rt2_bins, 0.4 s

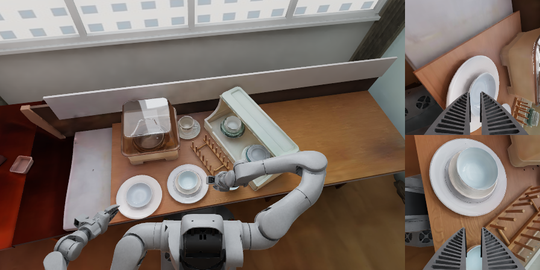R 361 -83 121, 31 21 -93, 95 -3 32, 29. L 214 440 118, 67 -25 -70, 66 -23 71, 18. Camera -164 23 1414, 55 -2 -84, 0 -100 3

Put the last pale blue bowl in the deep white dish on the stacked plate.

0 118 77 113 127 129 94 192 127 127 127 127 128 128 213
